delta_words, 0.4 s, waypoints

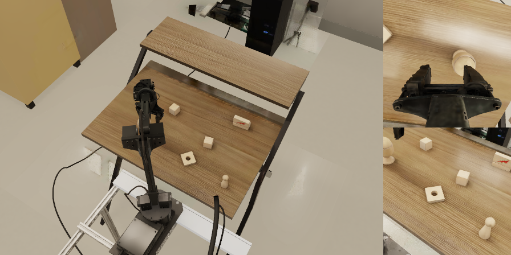R -144 987 755, -1 100 0, -94 -1 34, 50. Camera 1102, 0 81 58, 100 0 0

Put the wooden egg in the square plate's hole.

R left 27 down 7 away 20 cw 8 tipright 1 open 1
